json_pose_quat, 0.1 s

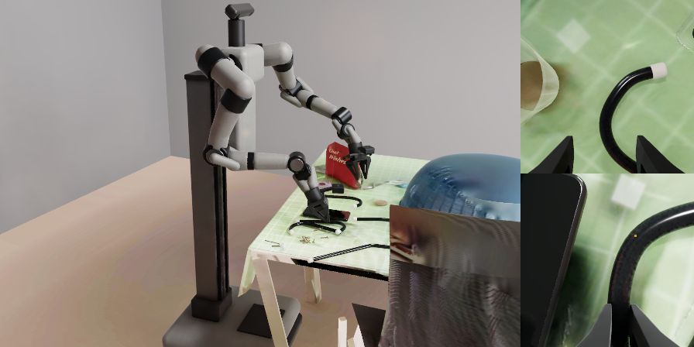R 391 -48 18, 45 12 -88, 27 -96 0, 10. L 470 192 108, 31 -38 -87, -79 -62 -1, 34. Base. Camera 741 -1722 813, -32 88 -34, 94 34 0
{"right": {"position": [0.391, -0.048, 0.018], "rotation": [0.031, -0.962, -0.132, -0.238], "gripper": 0.010}, "left": {"position": [0.470, 0.192, 0.108], "rotation": [0.106, 0.870, -0.424, 0.227], "gripper": 0.034}, "base": [0.000, 0.000, 0.000]}

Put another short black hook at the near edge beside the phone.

{"right": {"position": [0.390, -0.048, 0.018], "rotation": [0.031, -0.962, -0.131, -0.236], "gripper": 0.000}, "left": {"rotation": [0.106, 0.871, -0.424, 0.227], "gripper": 0.036}}
